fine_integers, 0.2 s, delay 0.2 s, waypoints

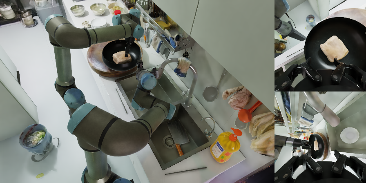R 423 236 472, 30 76 -58, -20 -54 -82, 87. L 482 503 394, -26 -2 -97, 57 81 -17, 88. Camera -28 -479 1334, 32 53 -79, 85 -52 0
42300,23565,47187,-21556,4018,-2181,8748,48202,50303,39393,-8958,-27531,1483,8760

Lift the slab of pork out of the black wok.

41427,36426,44506,-21549,3448,-3568,8749,48171,50368,39319,-8963,-27525,1438,8760
